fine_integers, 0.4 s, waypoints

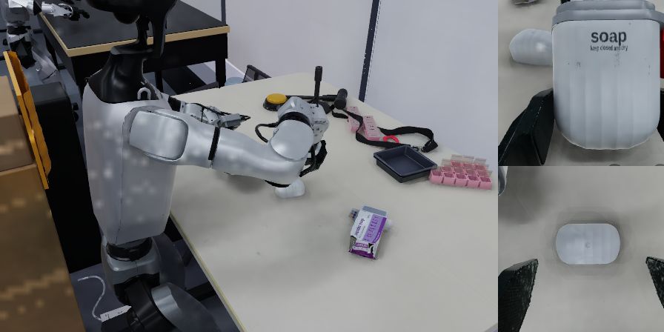R 320 -58 67, 7 41 -91, 97 -22 -2, 80. L 246 56 40, -2 -95 -32, -100 1 3, 67. Camera -193 -736 612, 43 73 -53, 86 -50 0
32006,-5769,6736,-22115,-17506,-4622,8023,24621,5593,3974,14506,-14326,10069,6721

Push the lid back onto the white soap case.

31991,-5178,4255,-22168,-17460,-4672,8162,24495,5577,3845,14516,-14373,9996,2679
